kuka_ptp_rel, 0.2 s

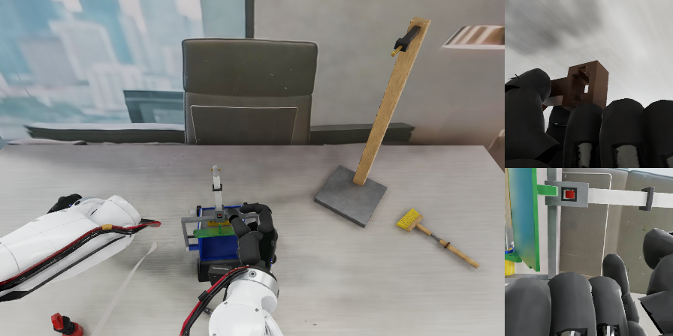R joints -106 -100 58 -95 -15 9 -45, 453 4 188, 79 54 29, -59 55 59, 24, tips -17 -131 192, -8 -161 191, -19 -117 104, -8 -115 99, 5 -116 88. L joints 40 -57 -1 -54 -64 53 63, 570 409 31, 60 -1 -80, 3 100 1, 13, tips -12 145 196, -9 161 189, -13 122 113, 1 121 103, 13 122 90. Camera 90 -16 695, 69 -1 -73, -2 -100 0

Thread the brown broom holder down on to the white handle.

R: GRIP(26.2)
L: PTP_REL {A1 -0.90, A2 2.88, A3 -1.53, A4 -5.30, A5 -1.55, A6 3.09, A7 2.26}
L: GRIP(0.0)
